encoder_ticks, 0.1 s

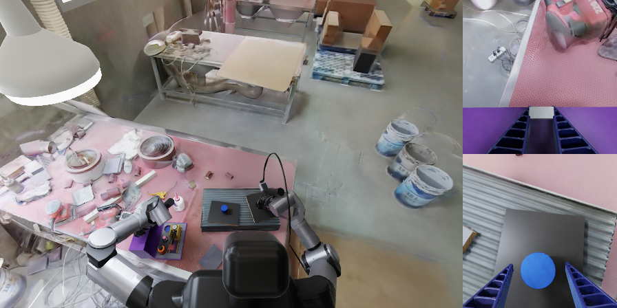R joints -44 -34 19 -98 -38 83 -76, 519 -161 155, 53 21 -82, 37 -93 0, 62. L joints -72 81 -83 -99 61 87 -42, 368 502 158, 3 64 -77, 100 -5 0, 26. Camera -73 43 1234, 66 -3 -75, -2 -100 2
1549,1657,2261,932,1612,2995,1185,62,1226,2967,1103,925,2737,3041,1565,26

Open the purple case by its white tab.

1549,1657,2261,932,1613,2995,1185,61,1226,2967,1103,925,2737,3041,1565,23
